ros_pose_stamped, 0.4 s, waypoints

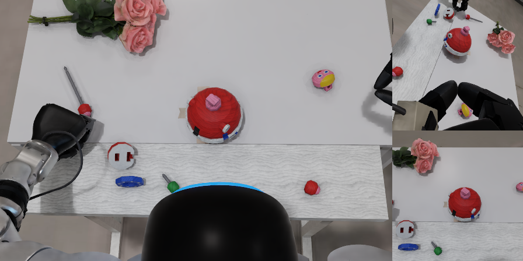R 299 -248 204, 13 83 -55, 89 15 43, 0, tips -6 75 122, -10 82 120, -48 36 55. L 290 286 21, -1 0 -100, 82 -57 0, 16, tips 17 73 123, 17 95 127, 51 47 52. Camera -1 2 845, 35 5 -93, -1 -100 -6
right_pose: {position: {x: 0.2985, y: -0.2482, z: 0.2036}, orientation: {x: -0.489, y: -0.732, z: -0.430, w: 0.200}}
right_gripper: {position: 0.0000}
right_thumb: {thumb_x: -0.0062, thumb_y: 0.0750, thumb_z: 0.1221}
right_index: {index_x: -0.0097, index_y: 0.0818, index_z: 0.1196}
right_middle: {middle_x: -0.0475, middle_y: 0.0364, middle_z: 0.0553}
left_pose: {position: {x: 0.2903, y: 0.2863, z: 0.0208}, orientation: {x: -0.886, y: -0.464, z: 0.002, w: 0.001}}
left_gripper: {position: 0.0160}
left_thumb: {thumb_x: 0.0168, thumb_y: 0.0728, thumb_z: 0.1226}
left_index: {index_x: 0.0168, index_y: 0.0951, index_z: 0.1272}
left_middle: {middle_x: 0.0514, middle_y: 0.0468, middle_z: 0.0520}

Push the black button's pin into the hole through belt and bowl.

right_pose: {position: {x: 0.2985, y: -0.2480, z: 0.2035}, orientation: {x: -0.489, y: -0.732, z: -0.430, w: 0.201}}
right_thumb: {thumb_x: -0.0062, thumb_y: 0.0753, thumb_z: 0.1219}
right_index: {index_x: -0.0097, index_y: 0.0819, index_z: 0.1196}
left_pose: {position: {x: 0.2938, y: 0.2882, z: 0.0233}, orientation: {x: -0.878, y: -0.479, z: -0.002, w: -0.003}}
left_gripper: {position: 0.0000}
left_index: {index_x: 0.0168, index_y: 0.0952, index_z: 0.1272}
